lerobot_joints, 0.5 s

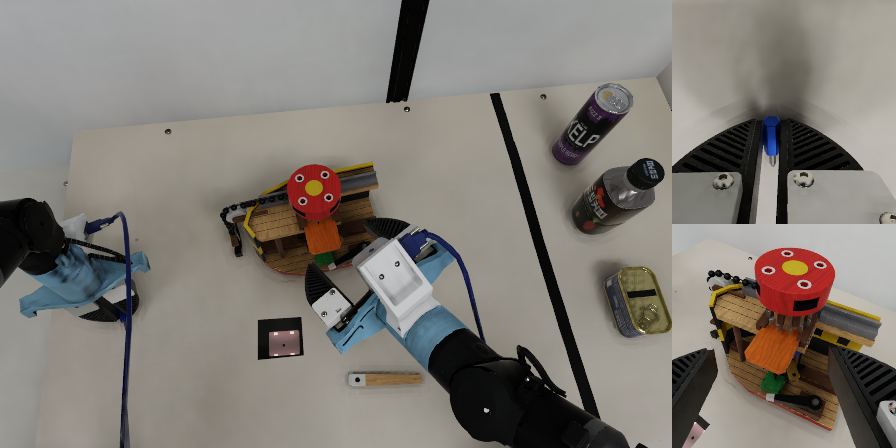R joints 40 71 -31 49 -12 -48, 310 -71 164, 77 44 -46, 53 -84 7, 78. L joints -3 108 -69 -3 64 -17, 309 267 15, -15 -5 -99, 29 -96 1, 11. Camera 121 -39 710, 38 -4 -92, -11 -99 0
{"right_j1.pos": 39.6, "right_j2.pos": 71.3, "right_j3.pos": -31.0, "right_j4.pos": 49.0, "right_j5.pos": -12.1, "right_j6.pos": -48.4, "right_grip.pos": 82, "left_j1.pos": -2.7, "left_j2.pos": 108.3, "left_j3.pos": -68.9, "left_j4.pos": -2.9, "left_j5.pos": 64.2, "left_j6.pos": -16.7, "left_grip.pos": 11}

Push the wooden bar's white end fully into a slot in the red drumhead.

{"right_j1.pos": 28.0, "right_j2.pos": 64.8, "right_j3.pos": -27.4, "right_j4.pos": 50.5, "right_j5.pos": 16.7, "right_j6.pos": -71.9, "right_grip.pos": 63, "left_j1.pos": -2.7, "left_j2.pos": 108.3, "left_j3.pos": -68.9, "left_j4.pos": -2.9, "left_j5.pos": 64.2, "left_j6.pos": -16.7, "left_grip.pos": 0}
